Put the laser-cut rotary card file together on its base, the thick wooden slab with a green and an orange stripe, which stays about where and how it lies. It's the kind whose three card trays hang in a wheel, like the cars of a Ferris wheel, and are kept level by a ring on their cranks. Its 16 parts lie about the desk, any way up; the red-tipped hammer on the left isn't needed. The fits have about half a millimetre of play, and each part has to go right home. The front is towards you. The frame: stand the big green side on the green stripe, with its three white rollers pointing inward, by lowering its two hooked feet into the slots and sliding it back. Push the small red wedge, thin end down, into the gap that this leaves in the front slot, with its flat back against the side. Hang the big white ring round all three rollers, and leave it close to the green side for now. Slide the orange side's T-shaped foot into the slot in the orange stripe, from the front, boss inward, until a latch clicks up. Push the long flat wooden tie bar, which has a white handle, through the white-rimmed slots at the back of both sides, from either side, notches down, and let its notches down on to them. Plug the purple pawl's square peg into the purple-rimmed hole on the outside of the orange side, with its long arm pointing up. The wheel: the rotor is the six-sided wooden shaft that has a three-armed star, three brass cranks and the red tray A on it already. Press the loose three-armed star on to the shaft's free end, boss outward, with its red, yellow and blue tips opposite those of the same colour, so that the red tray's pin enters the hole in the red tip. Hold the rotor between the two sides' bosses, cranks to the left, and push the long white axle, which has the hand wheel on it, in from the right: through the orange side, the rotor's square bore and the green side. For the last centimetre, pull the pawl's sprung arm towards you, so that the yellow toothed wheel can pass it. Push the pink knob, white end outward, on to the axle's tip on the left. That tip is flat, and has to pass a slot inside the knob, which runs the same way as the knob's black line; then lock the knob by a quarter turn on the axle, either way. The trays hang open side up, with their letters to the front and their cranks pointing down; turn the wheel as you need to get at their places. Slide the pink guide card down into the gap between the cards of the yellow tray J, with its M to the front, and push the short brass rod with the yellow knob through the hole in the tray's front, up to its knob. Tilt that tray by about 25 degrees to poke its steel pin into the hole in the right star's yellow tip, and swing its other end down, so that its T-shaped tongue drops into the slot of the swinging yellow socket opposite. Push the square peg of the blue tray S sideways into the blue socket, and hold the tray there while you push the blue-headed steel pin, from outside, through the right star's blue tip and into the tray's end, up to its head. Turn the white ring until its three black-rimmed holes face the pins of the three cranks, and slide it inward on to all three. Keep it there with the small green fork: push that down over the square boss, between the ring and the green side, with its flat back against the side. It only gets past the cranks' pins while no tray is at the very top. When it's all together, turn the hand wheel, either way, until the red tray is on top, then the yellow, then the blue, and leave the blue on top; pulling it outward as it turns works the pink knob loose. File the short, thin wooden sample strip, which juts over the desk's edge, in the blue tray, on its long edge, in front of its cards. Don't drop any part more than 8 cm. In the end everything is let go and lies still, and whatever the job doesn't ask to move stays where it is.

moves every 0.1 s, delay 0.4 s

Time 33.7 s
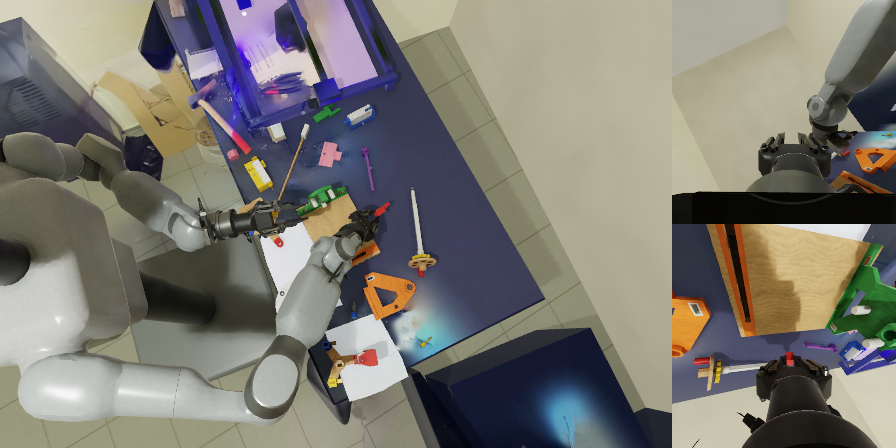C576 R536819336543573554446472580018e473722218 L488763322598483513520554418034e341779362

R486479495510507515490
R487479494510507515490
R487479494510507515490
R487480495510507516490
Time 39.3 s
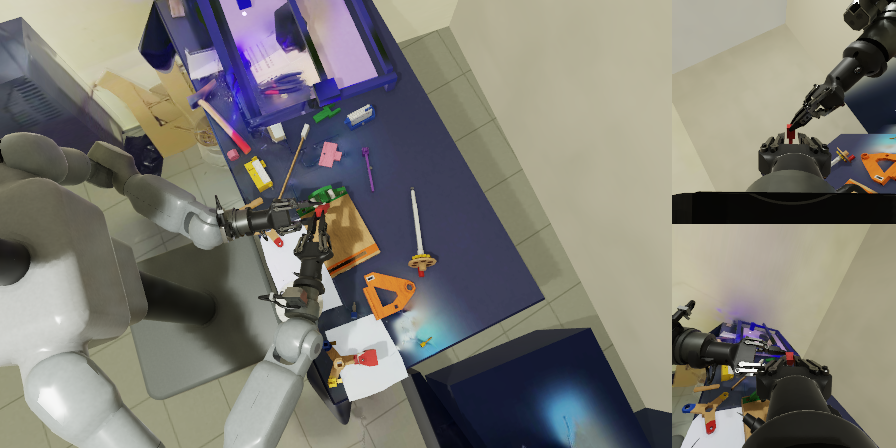C576 R495759321512520597592462496018e447723166 L498762322598484512519555418028e348782357

L500500499500500500482
hold
hold
hold
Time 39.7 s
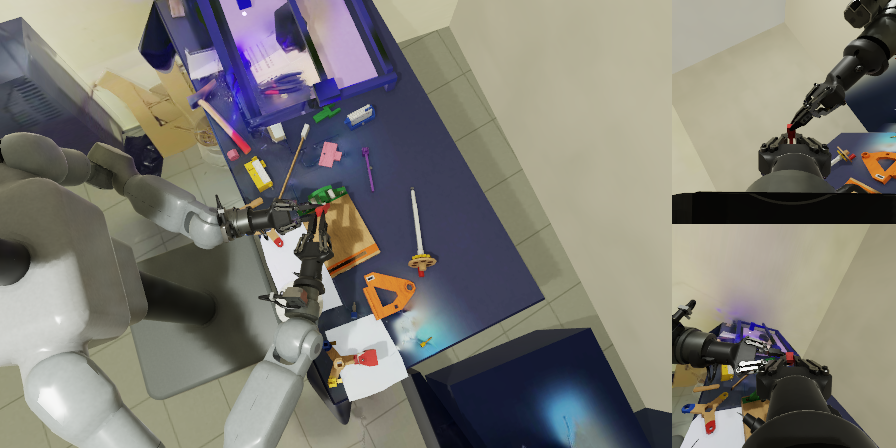C576 R496759321512520597592462496018e447723166 L499762323598484513520555419020e348782357

hold
R500500500500500500514
R500500500500500500512
R500500500500500500511
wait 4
R499498490
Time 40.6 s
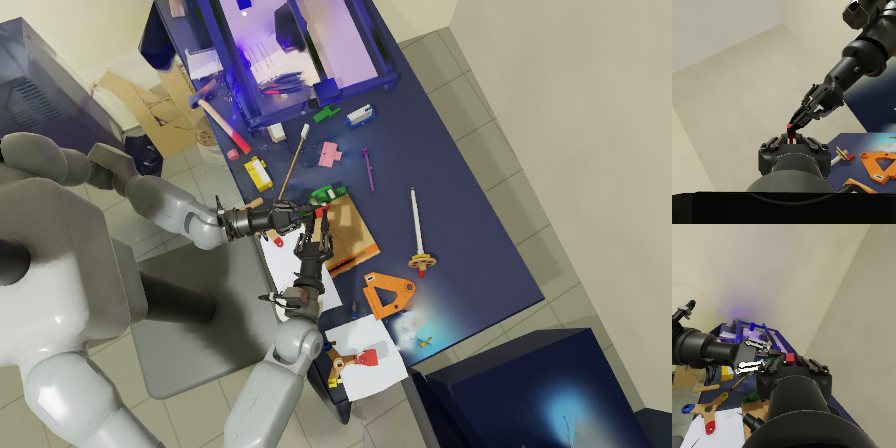C576 R495759321512519597592462496029e447722166 L499762322598484512519555419020e348782356

R498497482
R499497480
R500499487
R500498490
R500498490
R500499489
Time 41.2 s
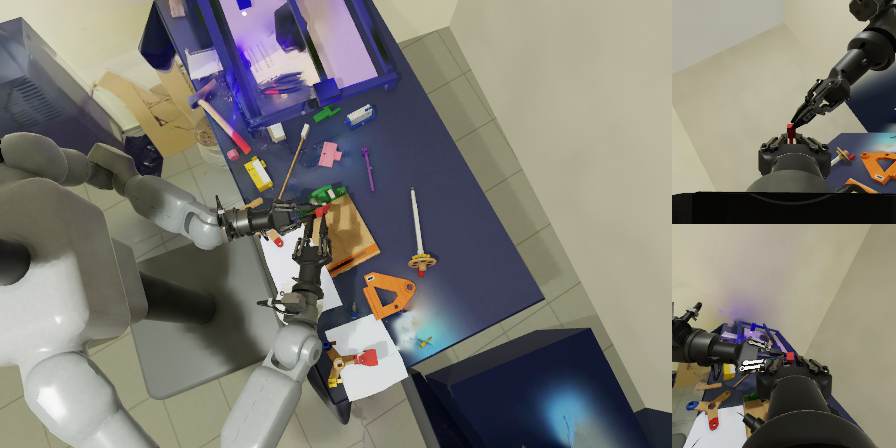C576 R495758317512520597592462497029e445720163 L499762322598484513519555419020e348782356

R500499491
R500499492
R500499493
R500499492
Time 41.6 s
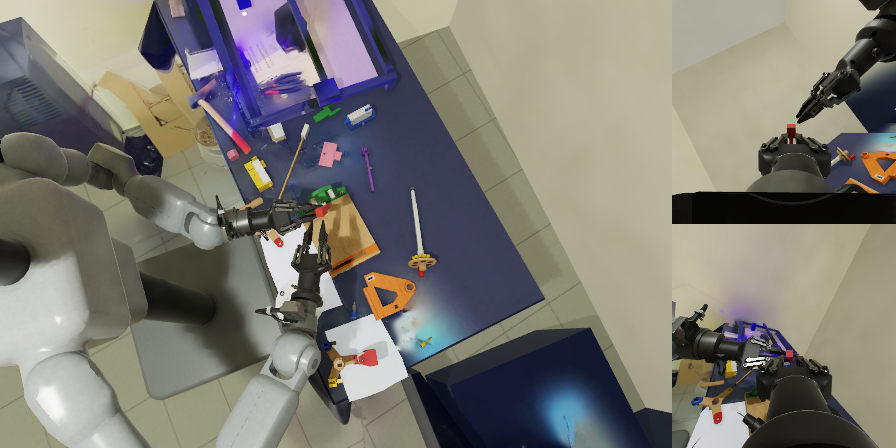C576 R494757314512520597592462497029e443719161 L499762322598484513519555419020e348782356

R499499493
R500500495
R500500498
hold
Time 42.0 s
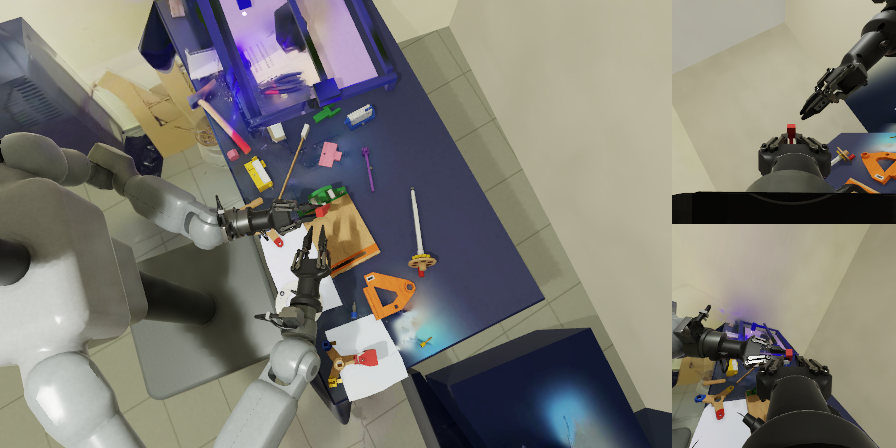C576 R494756310512520597592462497029e441717159 L499762322598484513519555419020e348782356

hold
R498497485 L490504510493503498490
R497494470 L480508520487506496490
R500496472 L482509520490503498490
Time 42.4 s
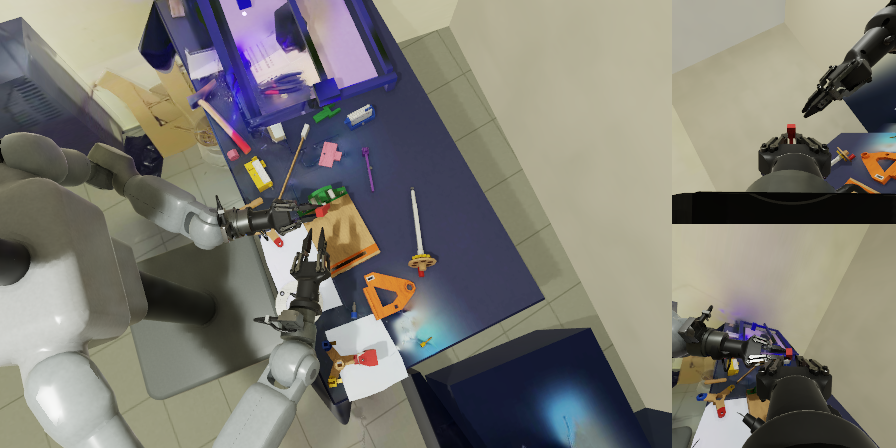C576 R494756309512520597592462496029e439716158 L499762322598484513519555419020e347782357

R501497471 L482507518490504498490
R497494468 L479506520486506496490
R500497472 L483509520490503498490
R499497472 L483508517490504498490
R496495468 L479507520486506497490
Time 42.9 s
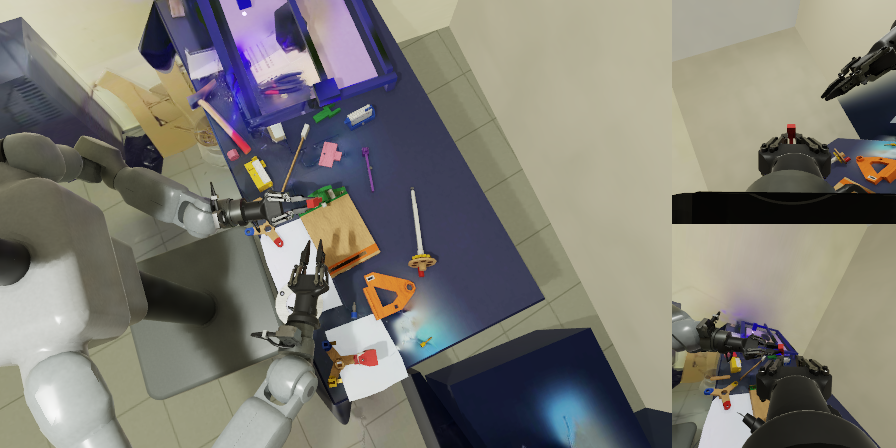C576 R493754301511519597592462497029e434712153 L492764329598481509516542411020e339779361

R499497472 L483509519491504498490
R502500486 L484512516490503499490e481492502
R500501497 L481517519486503499490e479491501
L483517518489502500490
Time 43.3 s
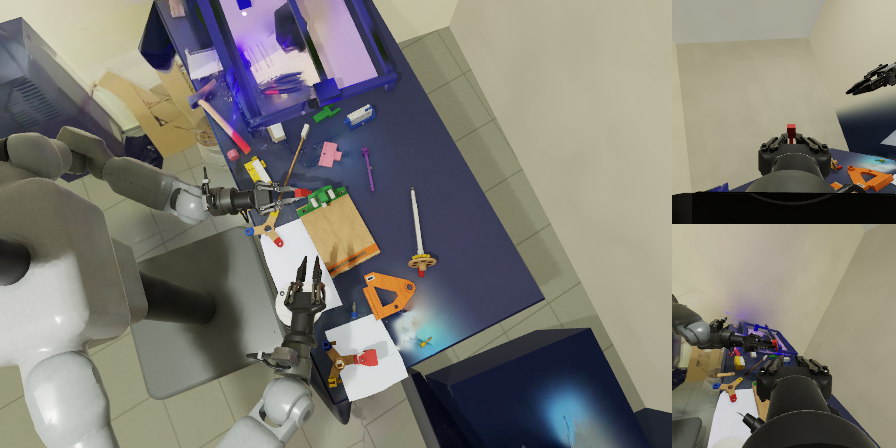C576 R491751288511519598592462497029e427706149 L483767338597478505510521403020e328774366

L490524511491499503490
L493531508490496506490
L493532506491496506490
L499532500494494508490
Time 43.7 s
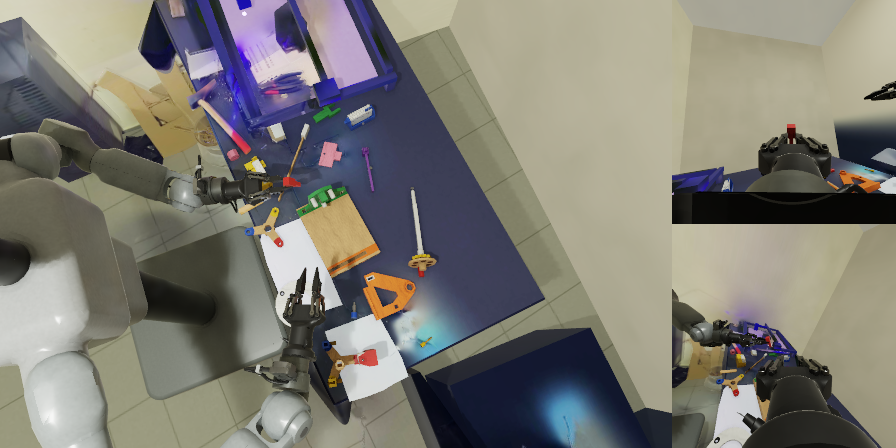C576 R491751285512520597592462496029e424703147 L477771344597476505507507400020e321771368

L504535496496491511490
L505530491497493509490
L505530492497493509490
L507535492498491511490e509517467
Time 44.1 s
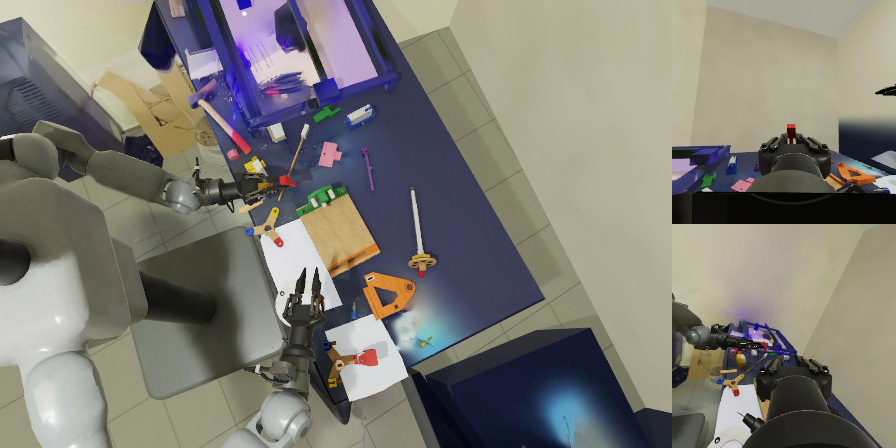C576 R491751285512520597592462496029e424703147 L474783348598484512512496401020e318771366

L507528490498493509490e510515468
L507529492497492510490
L507531495498492510490
L508526491498493508490
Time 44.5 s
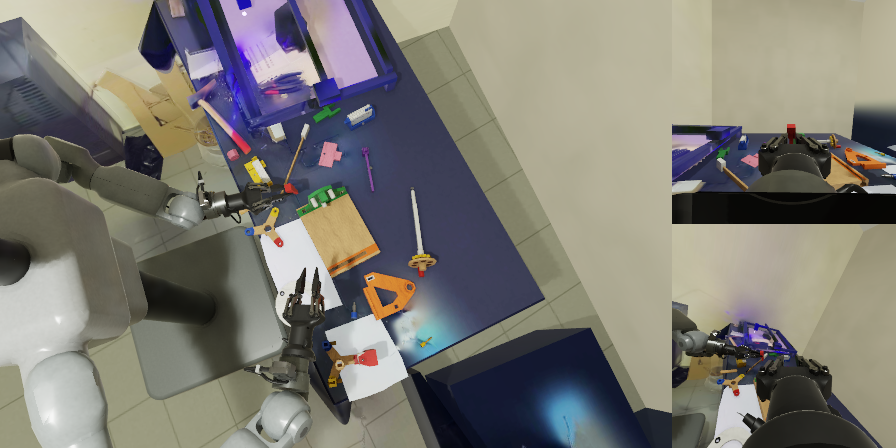C576 R491751285512520597592462496029e424703147 L476796346597499525525495403020e320776357

L505517495499496505490
L504513494499497504490
L504514497499496505490
L505513494499497505490e514504499
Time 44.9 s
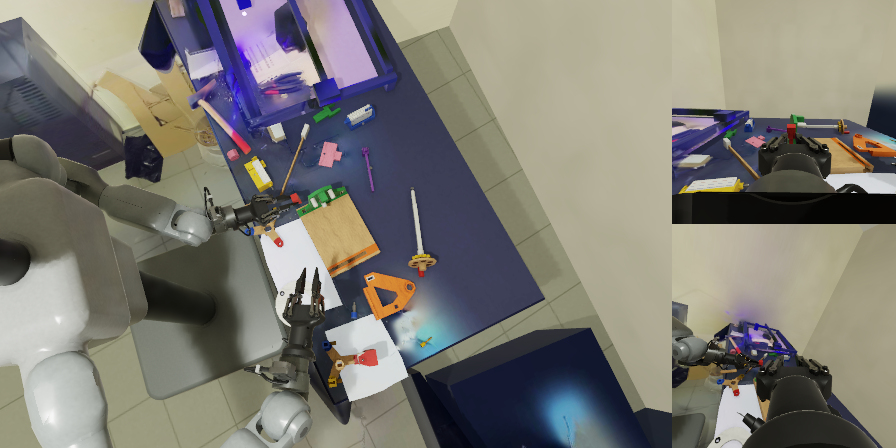C576 R491751285512520597592462496029e424703147 L478808344592513536536496407020e325781345

L504510496499498504490e513502505
L504508496500499503490
L503507496500498502490
L503507496499498502490
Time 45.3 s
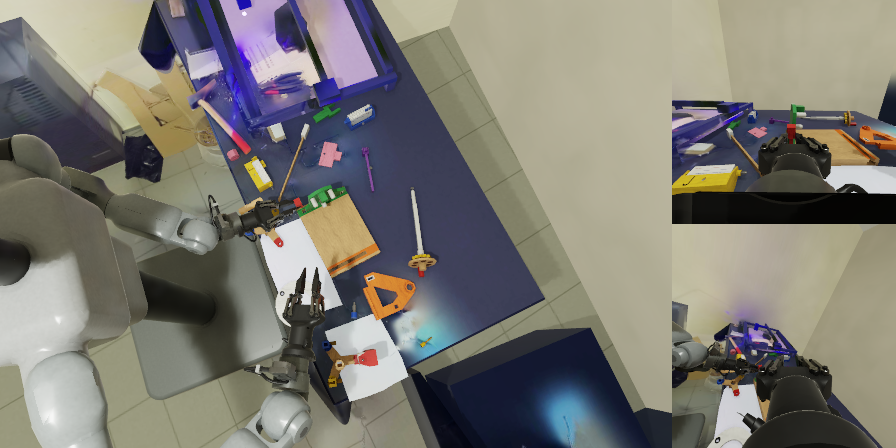C576 R491751285512520597592462496029e424703147 L479814342589520541542498409020e329783340

L503506496e509501506
L502505497499499502490e510500510
L503504497
L503503497500500501490
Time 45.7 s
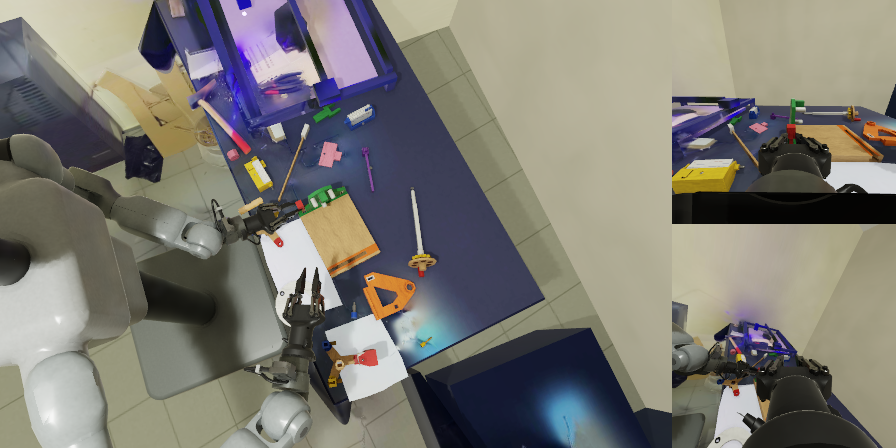C576 R491751285512520597592462496029e424703147 L480818342587524544545499411020e332784340

L502502498
L502500497
L501500497e504500504
L501500498e504500504
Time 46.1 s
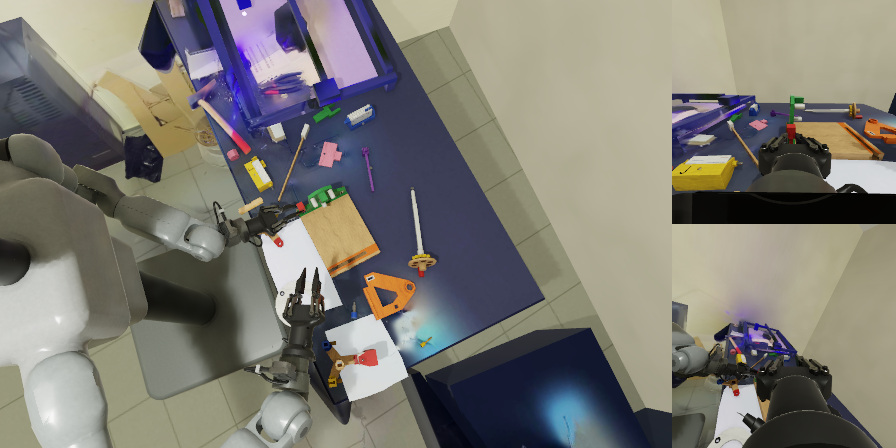C576 R491751285512520597592462496029e424703147 L481820341585526545546500411020e335784342

hold
hold
hold
hold
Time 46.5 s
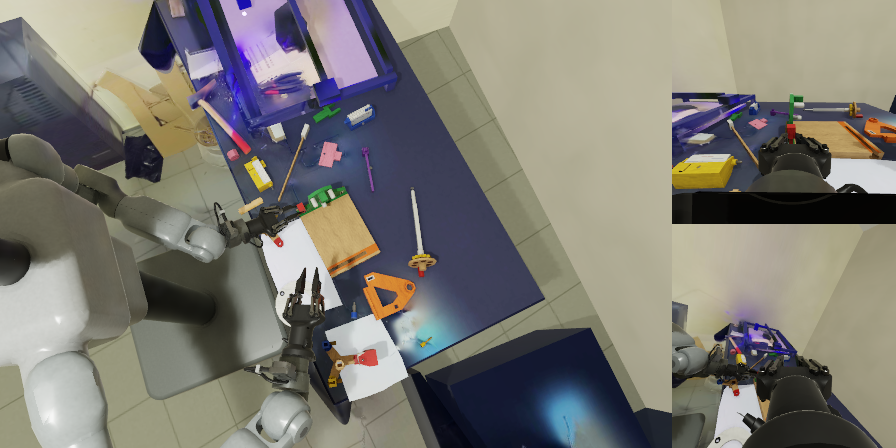C576 R491751285512520597592462496029e424703147 L481820341585527545547500412020e336785342

L501503501500500501490
L501506502
L500507502500500502490
L500504501
L501502501e506499511
L501503501e506498512
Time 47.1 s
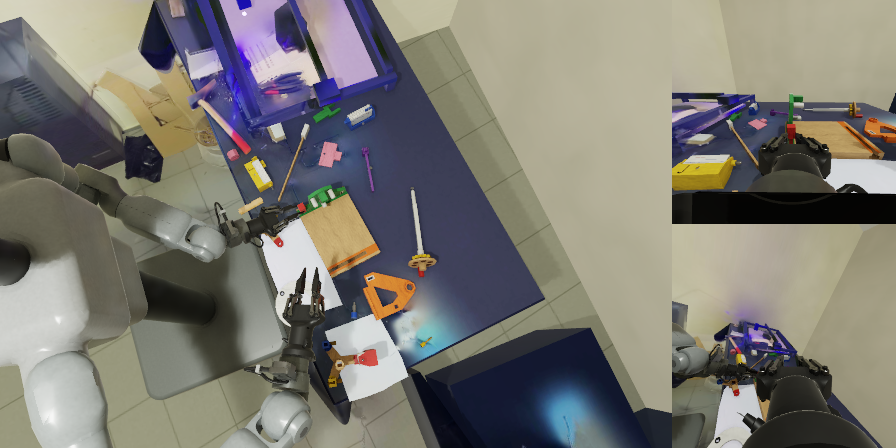C576 R491751285512520597592462496029e424703147 L481821341585527545546500411020e336785343

L500502500
L499503498
L499503499
L499503500
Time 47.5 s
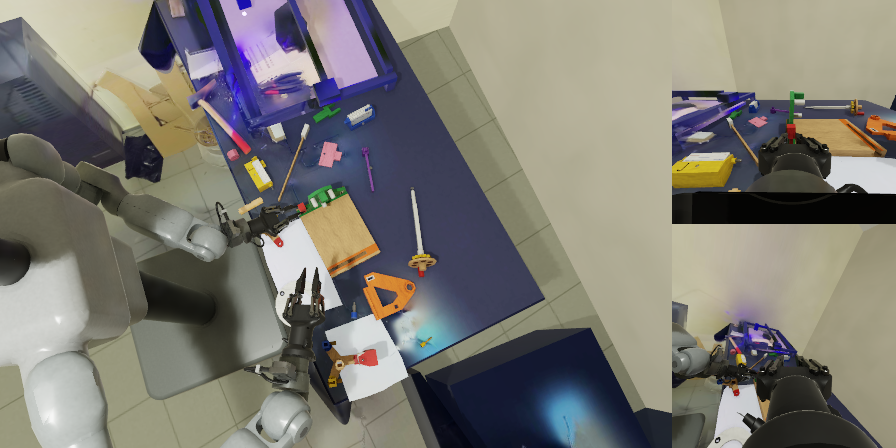C576 R491751285512520597592462496029e424703147 L482822342585528545547501412020e337784345

L500502500e504499508
L500502499e505498509
hold
hold
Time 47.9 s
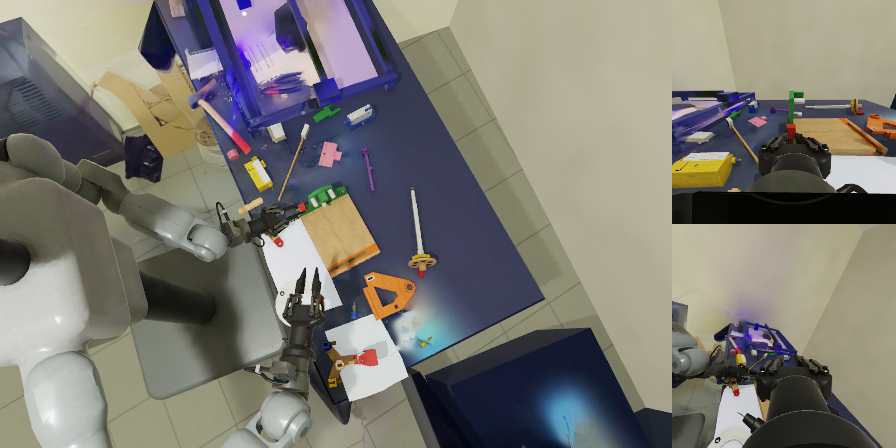C576 R491751285512520597592462496029e424703147 L481823341585528545547501412020e338784346

hold
hold
L500505500
L500507500
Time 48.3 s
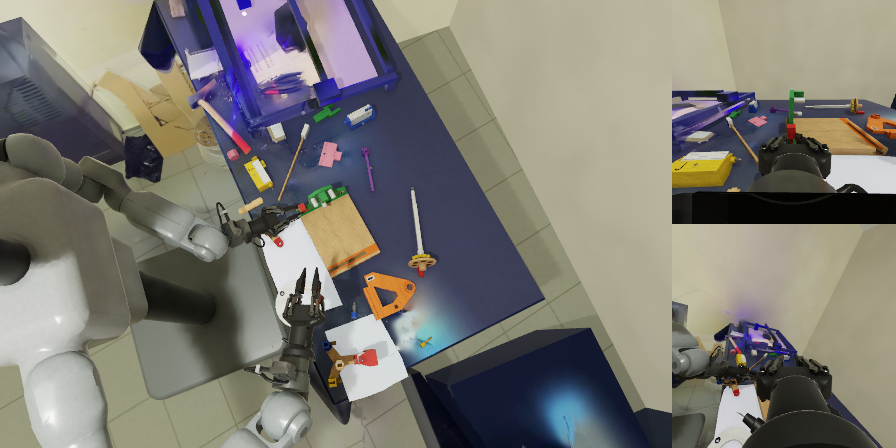C576 R491751285512520597592462496029e424703147 L482824341585528545547501412020e339784348

L500507500
L501505500
L501506500
L500506500e504499505
L500506500e504499506
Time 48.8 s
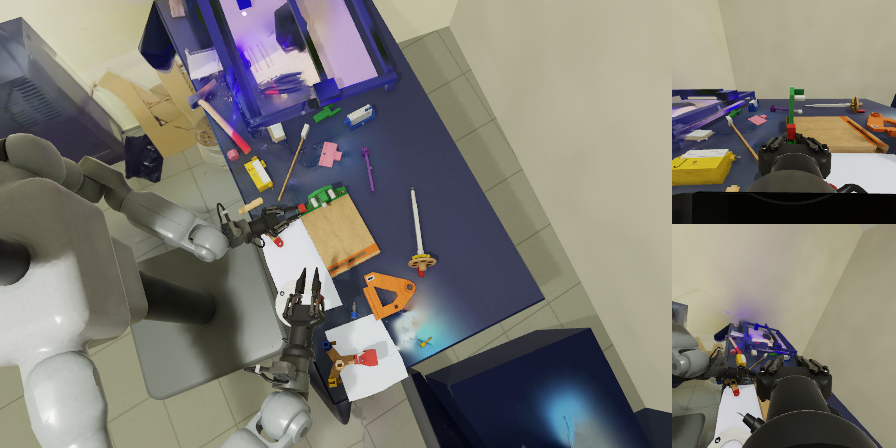C576 R491751285512520597592462496029e424703147 L481825341585528545546501411020e339784348

L500504500
L500502500
hold
hold
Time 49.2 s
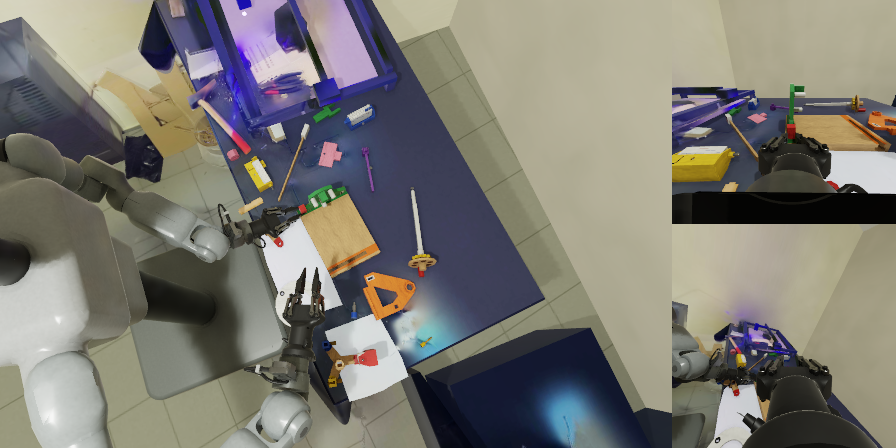C576 R491751285512520597592462496029e424703147 L482827341585528545547500412020e340784348

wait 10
L500501500500500500514
L500500500
L500500500500500500506
L500498499
L500498500
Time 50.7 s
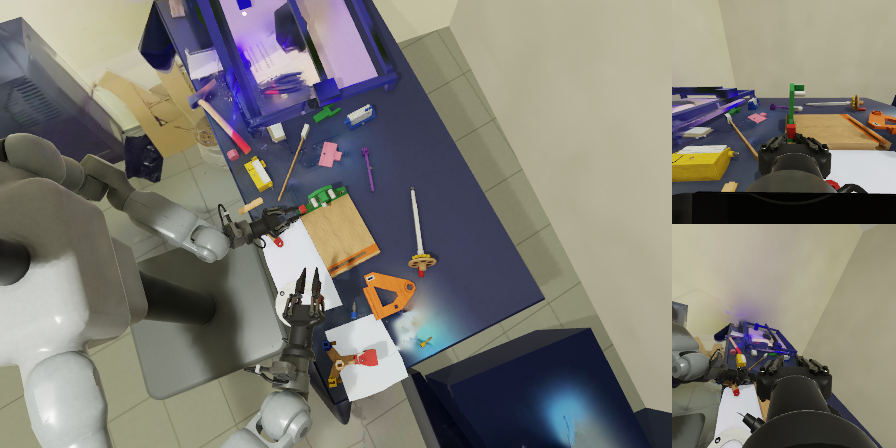C576 R491751285512520597592462496029e424703147 L482828341585528545547500412020e341784349

hold
hold
hold
L493497497
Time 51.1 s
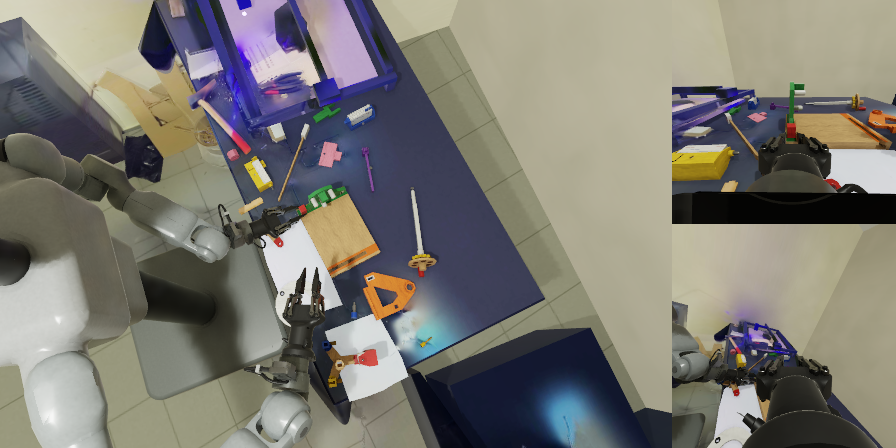C576 R491751285512520597592462496029e424703147 L482828341585528545547501412028e341784349

L488496494
L486497491
L489497493
L491497495
L492498496
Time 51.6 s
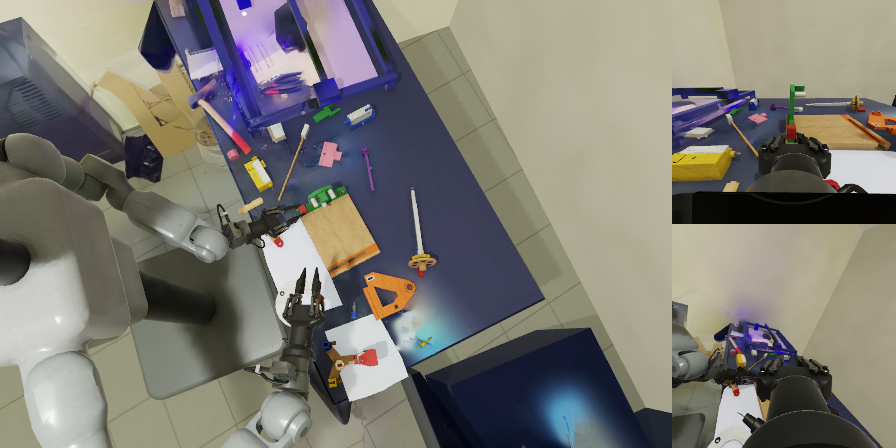C576 R491751285512520597592462496029e424703147 L480827341585528545547501412027e340784349

L493499496
L494499497e499498505
L495499497e499498505
L496498497
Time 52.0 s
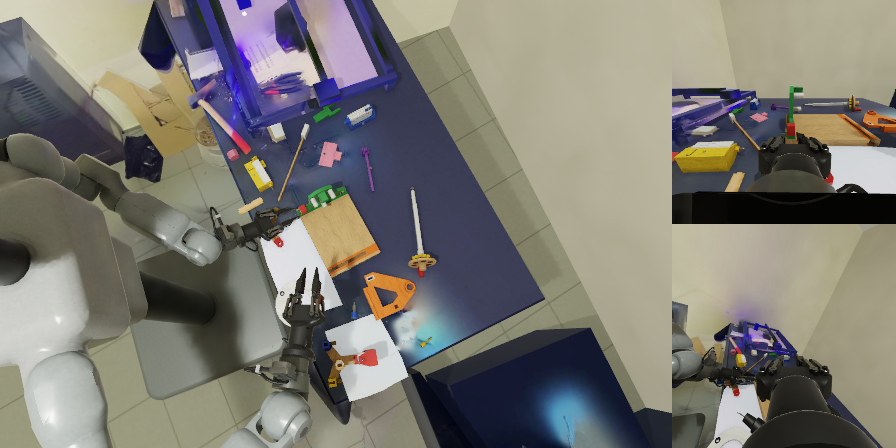C576 R491751285512520597592462496029e424703147 L476825339585528545547500412027e337783349

L497498497
L497500498
hold
hold
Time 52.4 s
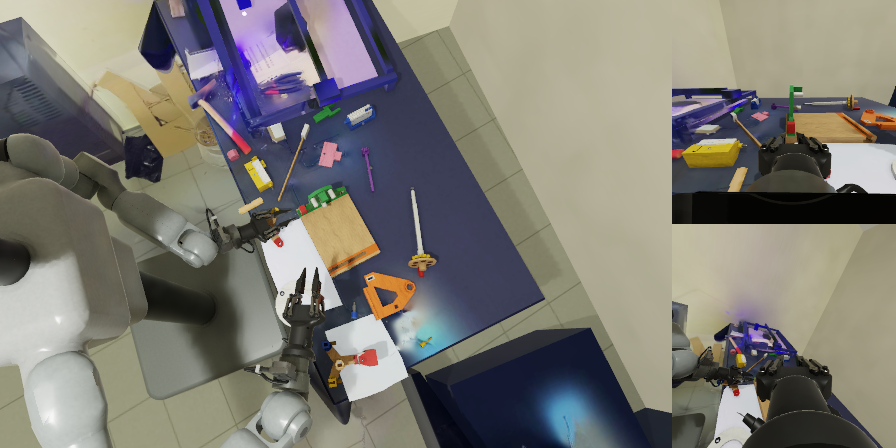C576 R491751285512520597592462496029e424703147 L474825338585528545547501411027e336783350

hold
R496514494499501494500
R492527489499502489500
R488535487497502490500
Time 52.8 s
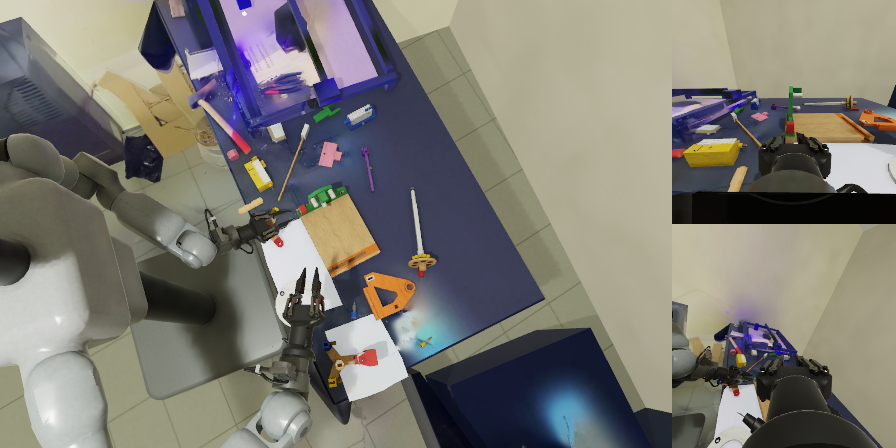C576 R491751285512520597592462496029e423703147 L473825337585528545547500411027e335783350

R488535487497502490500
R489534486498502489500
R488535487497503491500
R489535486497503490500
R488535486498502489500
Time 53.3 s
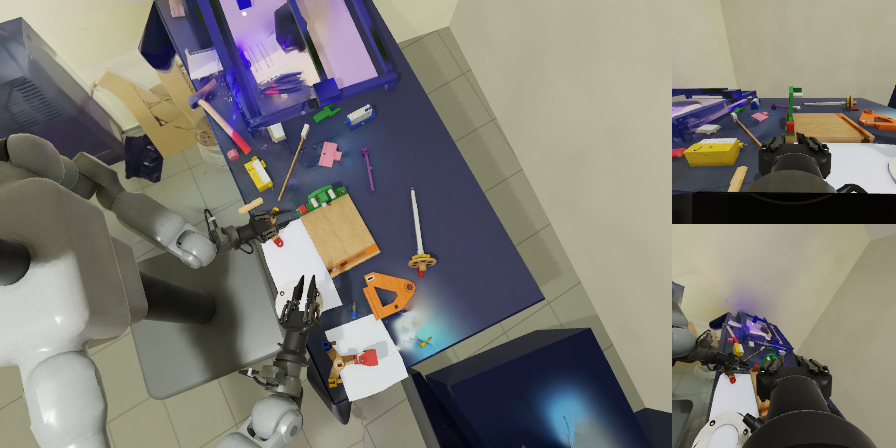C576 R489760281518519597585448495029e422702146 L473825337585528545547500411027e335783350

R489535487497502491500
R489536488497502490500
R489535487498502489500
R488536487497502490500
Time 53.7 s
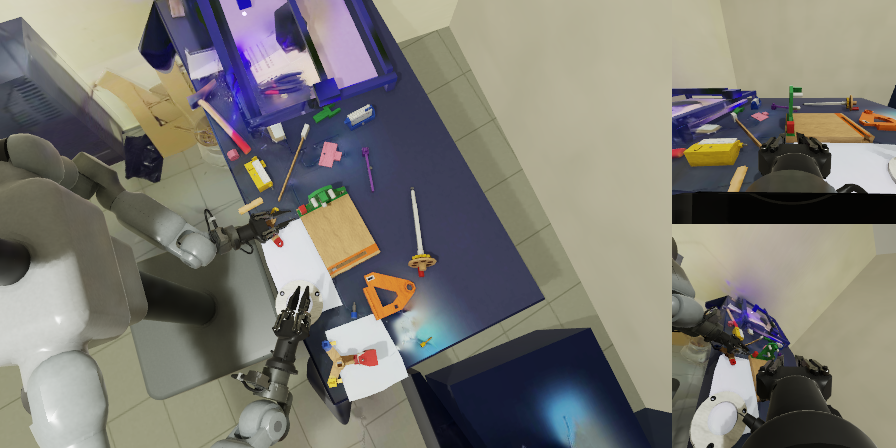C576 R485774275526517595573432493029e422702146 L473825337585528545547500412027e335783350

R488536488497503490500
R488536488498503489500
R487536488498502490500
R487536488497502490500
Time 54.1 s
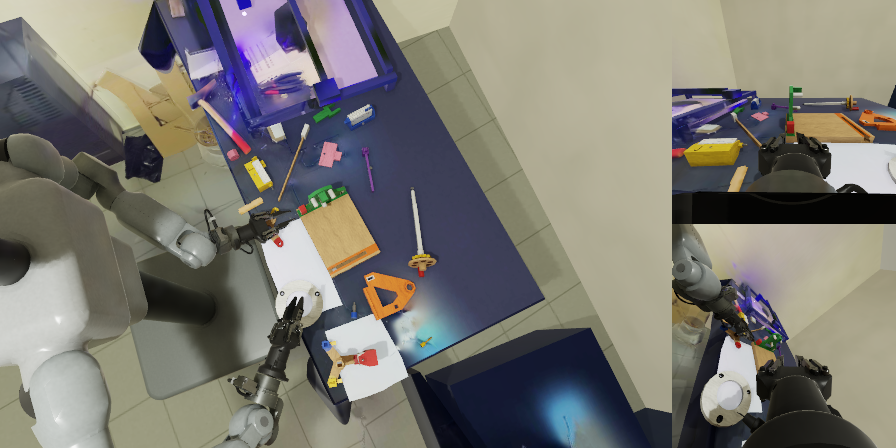C576 R481786270532516593560421493029e425706148 L473825337585528545547500412027e335783350

R488536488497502489500
R487535489497501490500
R487536489497502490500
R488536488498502489500
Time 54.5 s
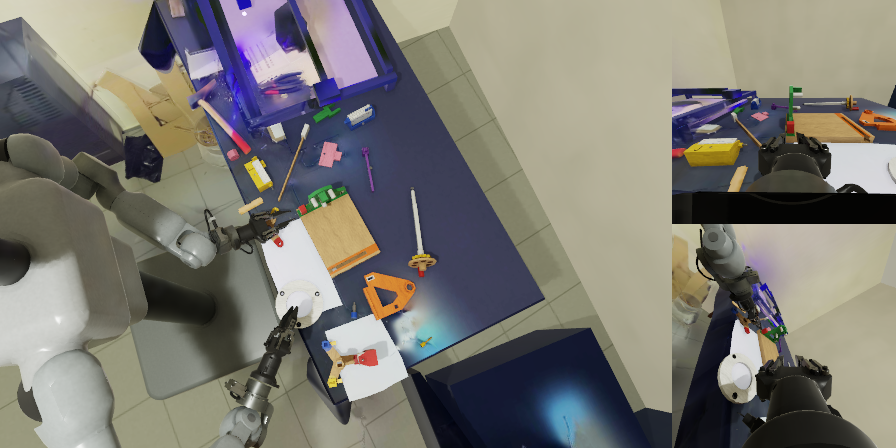C576 R478797266538513592547412493029e428712150 L473825337585528545547500412027e335783350

R486536490498501490500
R487536489497502490500
R487535489497502489500
R487534491498501490500
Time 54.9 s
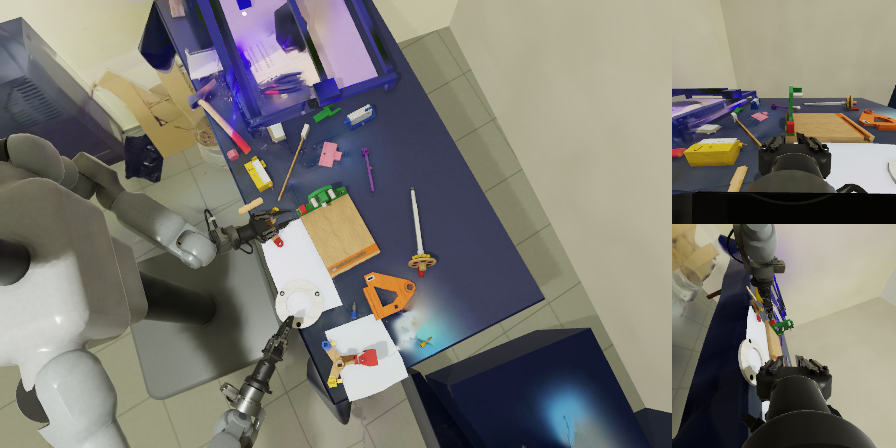C576 R474810260544508590529404495029e430723154 L473825337585528545547500412027e335783350

R491523496499501495500
R492519497499501496500
R494516495499501494500
R494517494498501495500
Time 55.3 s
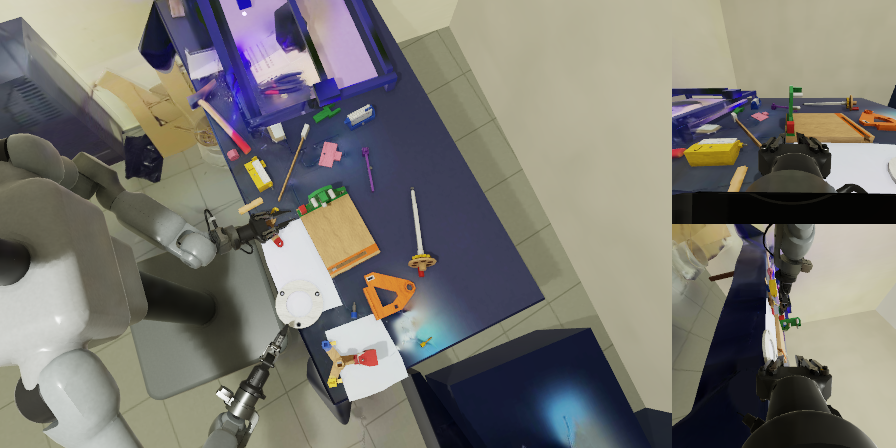C576 R471821255547504588515401497029e431733158 L473825337585528545547500412027e335783350

R495514496499501496500e489515503
R497511497499501497500e488513501
R498510497499501497500
R497508498
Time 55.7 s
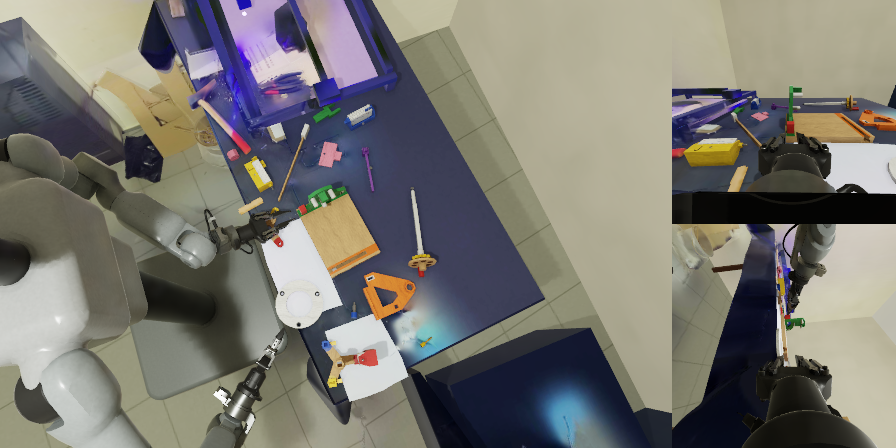C576 R468829253549502587506400499029e430741161 L473825337585528545547500412027e335783350

R498507499500500498500
R498506498500500497500
R498507498
R498506499e490506499
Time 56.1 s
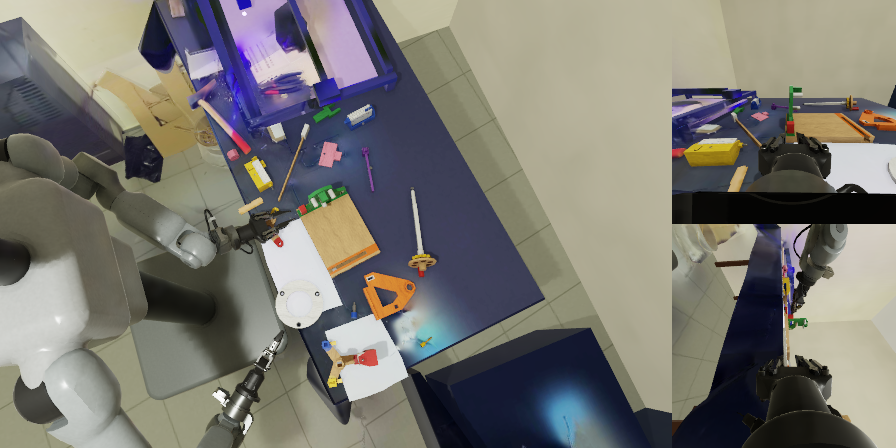C576 R467832251550501587502400500029e427745162 L473825337585528545547500412027e335783350

R499503500e491504497
hold
hold
hold
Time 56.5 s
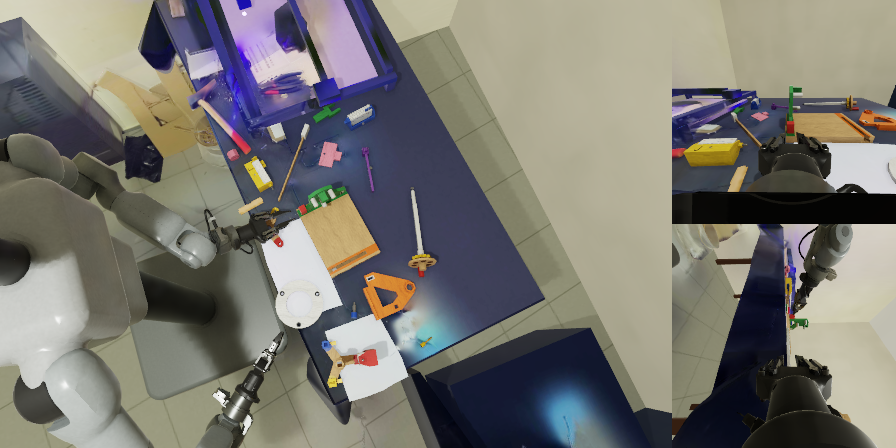C576 R466834251549499587500400499029e426748164 L473825337585528545547500412027e335783350

hold
hold
hold
R504500507500501499500
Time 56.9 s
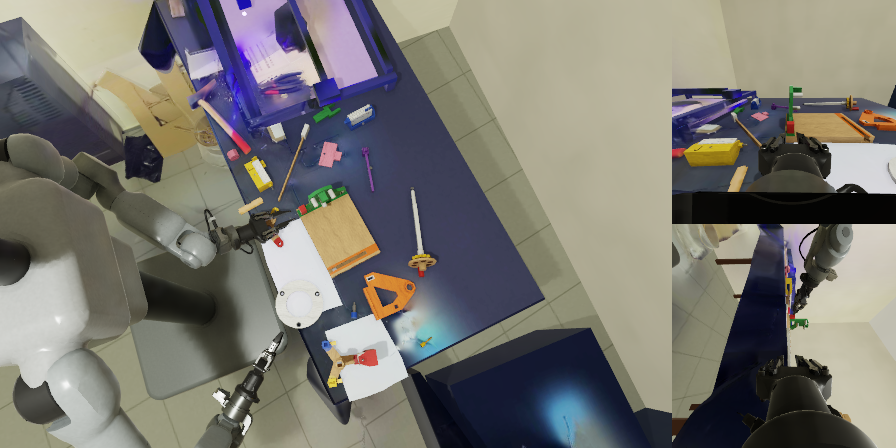C576 R466835251550499587500400499029e424749163 L473825337585528545547500412027e335783350

R507499513
R509497515
R509496513
R506497508
R504498506e494502498
R504499506e493502498
R504499505
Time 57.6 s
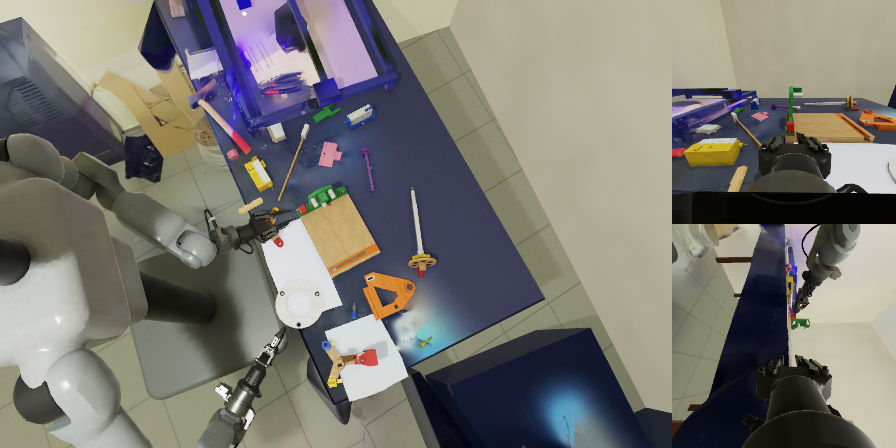C576 R469835255550500586499400500029e424750164 L473825337585528545547500412027e335783350

R503499506
R503498507
R504498507
R503498505500501499471
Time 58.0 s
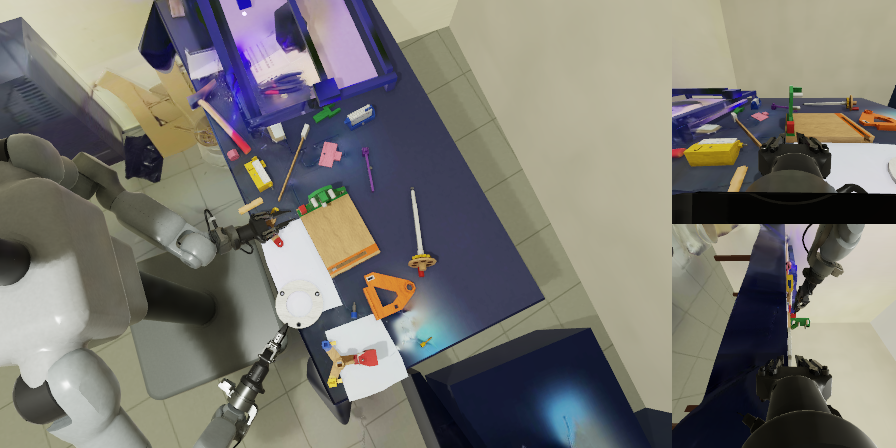C576 R470835257551499586499400500029e423750164 L473825337585528545547500412027e335783350

R501498503500501500471
R500498501500500500481
R500499500500500500493
R501500499500500500493
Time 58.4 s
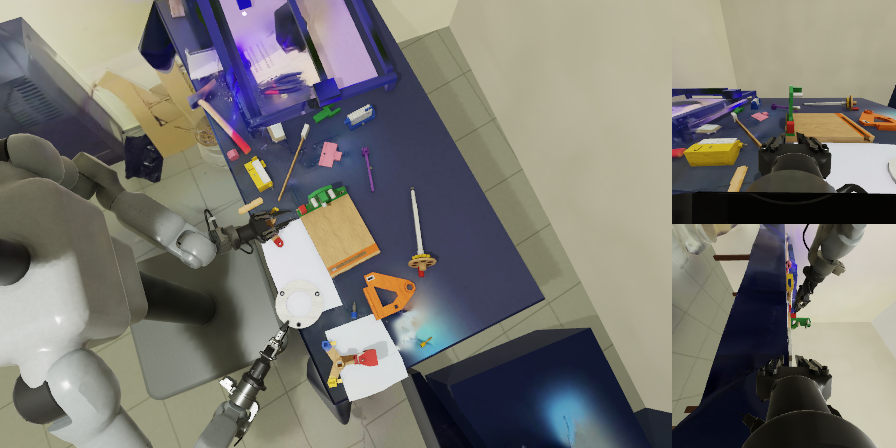C576 R471835259551499586499400500024e423751165 L473825337585528545547500412027e335783350

R501500499500500500493
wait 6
R501484504498500500493
R502469507496499499493
R505464519491497497493
R509471528485496495493
R510471534484495495493
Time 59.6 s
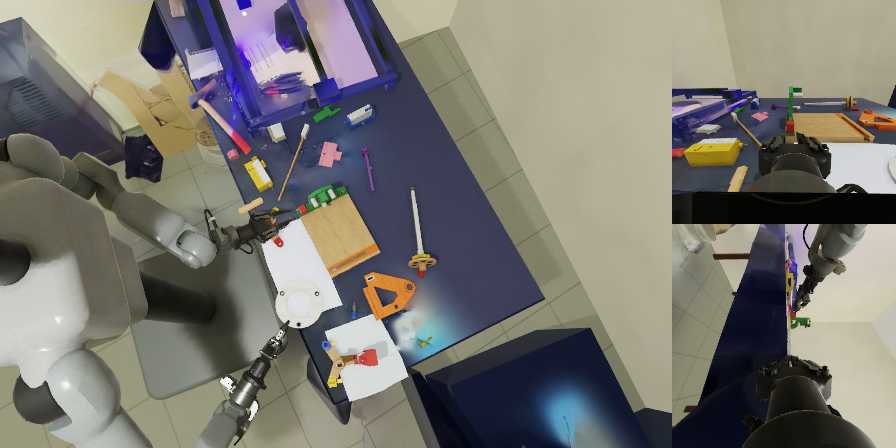C576 R472834260551501586499400502008e424748163 L473825337585528545547500412027e335783350

R510473533484495495493
R507479522491497496493
R506479523491497496493
R506483528486496496493
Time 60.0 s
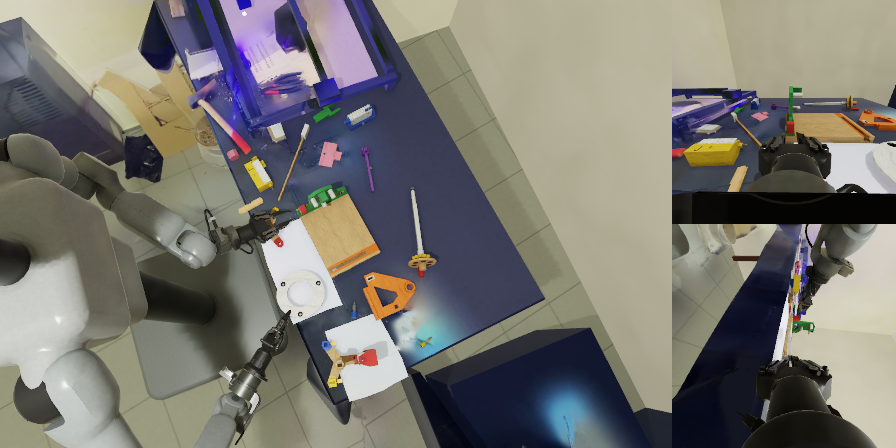C576 R474824269547517586494403522008e428736157 L473825337585528545547500412027e335783350

R506478525492497496493
R508478525492497496493
R507483528486496496493
R506478526492496496493
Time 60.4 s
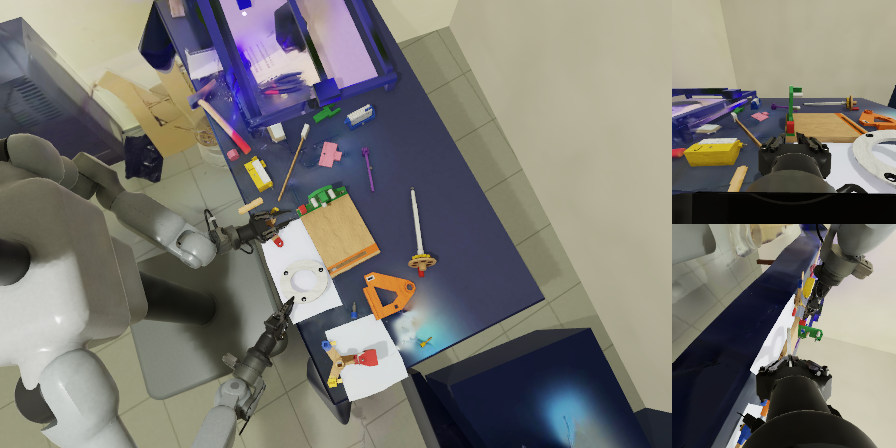C576 R476820278544532584488409541008e430728155 L473825337585528545547500412027e335783350

R507476527492496495493
R508483528485496496493
R506478528492497496493
R506478528492496496493
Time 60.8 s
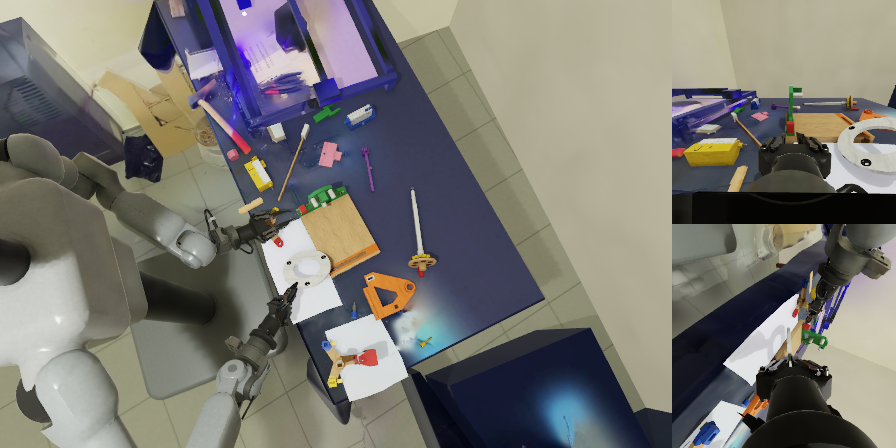C576 R479813287542541581482417552008e433725156 L473825337585528545547500412027e335783350

R506484529486496496493
R506479529491496496493
R504479531491496496493
R506482531486496496493
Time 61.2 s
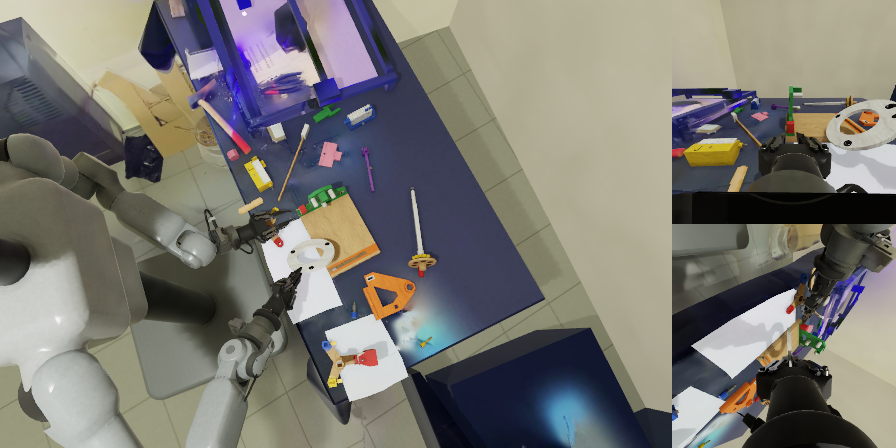C576 R482810294541553574477427565008e437725158 L473825337585528545547500412027e335783350

R504479531492496496493
R505480533492495496493
R506486532486495496493
R505482530492496496493
